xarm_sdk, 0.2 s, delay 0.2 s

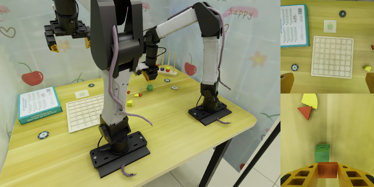R 301 -73 75, 7 5 -100, 100 -1 7, 24. L 274 281 312, 47 2 -88, 2 -100 -2, 94. Camera -331 327 474, 73 -40 -56, -48 -88 0
right.set_servo_cartesian([300.8, -72.7, 74.6, 175.7, -2.7, 89.9])
right.set_gripper_position(217)
left.set_servo_cartesian([273.7, 281.1, 311.6, -178.9, -28.0, 0.6])
left.set_gripper_position(850)

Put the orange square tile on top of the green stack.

right.set_servo_cartesian([296.1, -74.9, 46.5, 180.1, -0.3, 89.8])
right.set_gripper_position(176)
left.set_servo_cartesian([273.7, 280.9, 311.7, -178.9, -28.1, 0.6])
